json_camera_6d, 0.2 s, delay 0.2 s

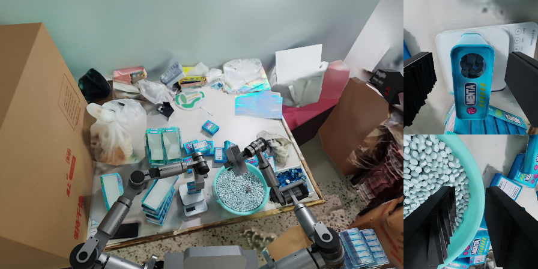R 150 172 1324, -19 33 92, -36 -90 25, 25. L -24 268 1350, -2 57 82, 20 81 -56, 63. Camera 1398, 1 -57 -82
{"right": {"position": [0.150, 0.172, 1.324], "rotation": [-0.914, 0.282, -0.291, -0.357, -0.901, 0.248], "gripper": 0.025}, "left": {"position": [-0.024, 0.268, 1.350], "rotation": [0.981, -0.152, 0.125, 0.196, 0.808, -0.555], "gripper": 0.063}}

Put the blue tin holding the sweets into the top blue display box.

{"right": {"position": [0.150, 0.172, 1.324], "rotation": [-0.914, 0.282, -0.291, -0.357, -0.901, 0.248], "gripper": 0.025}, "left": {"position": [-0.024, 0.279, 1.368], "rotation": [0.981, -0.143, 0.127, 0.190, 0.808, -0.557], "gripper": 0.062}}
